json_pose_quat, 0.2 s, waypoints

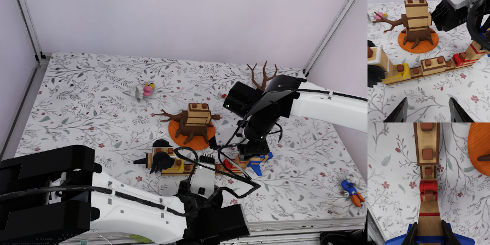R 244 -94 106, 2 -3 -100, 100 -2 2, 31. L 154 45 103, 81 -26 -53, -26 -96 6, 53. Camera -122 206 699, 62 -18 -77, -10 -98 15
{"right": {"position": [0.244, -0.094, 0.106], "rotation": [0.017, 0.713, 0.701, -0.003], "gripper": 0.031}, "left": {"position": [0.154, 0.045, 0.103], "rotation": [0.091, 0.867, -0.103, 0.478], "gripper": 0.053}}

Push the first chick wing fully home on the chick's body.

{"right": {"position": [0.245, -0.094, 0.098], "rotation": [0.016, 0.709, 0.704, -0.029], "gripper": 0.018}}
